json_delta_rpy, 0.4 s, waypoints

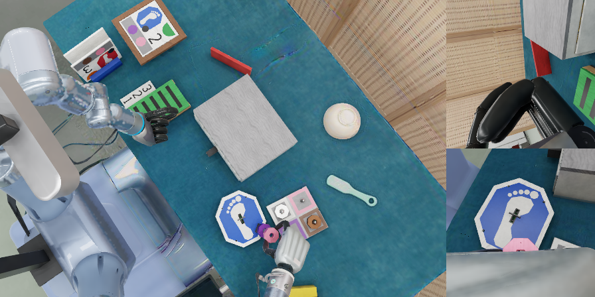R 382 -280 100, -23 65 -72, 96 27 -7, 40, tips -23 88 122, -41 118 147, -39 76 93, -50 75 74, -64 75 60. L 356 146 181, 94 14 -30, -31 8 -95, 22, tips 10 95 118, 34 111 147, 30 71 85, 43 79 70, 57 75 56. Camera 304 -154 1217, 10 14 -99, 82 -58 0

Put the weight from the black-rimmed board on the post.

{"right": {"position": {"x": 2.3, "y": 3.3, "z": -4.0}, "rotation": {"roll": 0.6, "pitch": -0.1, "yaw": 0.0}, "grip": 0.19, "thumb": {"thumb_x": 0.0, "thumb_y": 0.0, "thumb_z": 0.1}, "index": {"index_x": 0.0, "index_y": -0.3, "index_z": -0.1}, "middle": {"middle_x": 0.0, "middle_y": 0.0, "middle_z": -0.1}}, "left": {"position": {"x": -1.0, "y": -0.2, "z": 0.7}, "rotation": {"roll": -0.8, "pitch": 0.1, "yaw": 0.3}, "grip": 0.26, "thumb": {"thumb_x": -0.4, "thumb_y": 0.5, "thumb_z": -1.2}, "index": {"index_x": -0.1, "index_y": -1.5, "index_z": -0.5}}}
